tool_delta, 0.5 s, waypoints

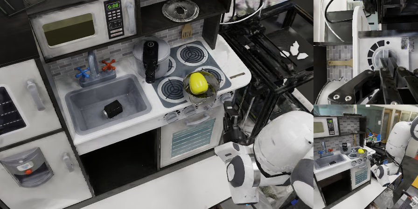R 250 937 702, -7 -11 99, -6 99 11, 9. Camera 1399, 0 80 60, 100 0 0

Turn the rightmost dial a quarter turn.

R507498501511499475491
